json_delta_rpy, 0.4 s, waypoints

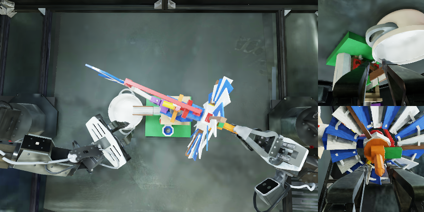R -6 -164 267, 39 92 1, -5 1 100, 26. L -12 100 89, 32 -39 -86, 79 61 2, 18. Camera 2 -4 694, 9 2 -100, 1 -100 -2

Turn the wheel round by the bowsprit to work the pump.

{"right": {"position": {"x": 3.7, "y": 15.1, "z": 3.1}, "rotation": {"roll": 0.2, "pitch": 0.2, "yaw": 0.1}}, "left": {"position": {"x": 0.1, "y": 0.2, "z": -0.2}, "rotation": {"roll": 0.1, "pitch": 0.0, "yaw": 0.0}, "grip": 0.30}}
